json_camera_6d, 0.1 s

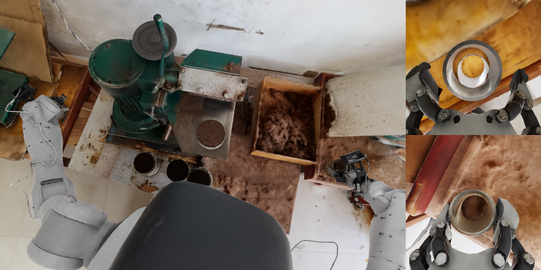R 558 131 934, -20 -38 91, 95 -31 8, 70. L -670 -127 1004, -42 -19 89, 68 -71 17, 120. Camera 988, 0 -24 -97
{"right": {"position": [0.558, 0.131, 0.934], "rotation": [-0.250, -0.874, -0.417, 0.948, -0.308, 0.078], "gripper": 0.070}, "left": {"position": [-0.670, -0.127, 1.004], "rotation": [-0.598, -0.678, -0.427, 0.684, -0.709, 0.169], "gripper": 0.120}}

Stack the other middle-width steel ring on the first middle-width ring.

{"right": {"position": [0.559, 0.127, 0.923], "rotation": [-0.250, -0.871, -0.424, 0.949, -0.307, 0.072], "gripper": 0.052}, "left": {"position": [-0.671, -0.129, 0.994], "rotation": [-0.596, -0.677, -0.433, 0.682, -0.711, 0.172], "gripper": 0.120}}
